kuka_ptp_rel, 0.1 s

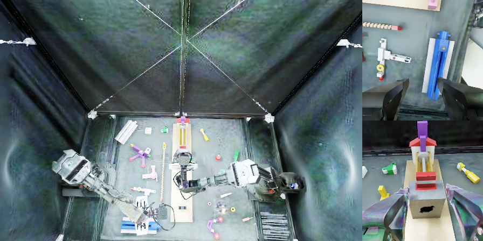R joints 7 33 3 -73 84 130, 139 -10 126, 95 2 -31, 2 -100 0, 50. L joints -32 2 12 1 76 -40, -182 177 152, 2 1 -100, -99 -12 -2, 44. Camera -208 17 1216, 45 -1 -89, 2 -100 2

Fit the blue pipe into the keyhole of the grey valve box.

R: GRIP(50.9)
L: PTP_REL {A1 -0.52, A2 0.53, A3 0.05, A4 -0.50, A5 -0.40, A6 0.39}
L: GRIP(44.9)
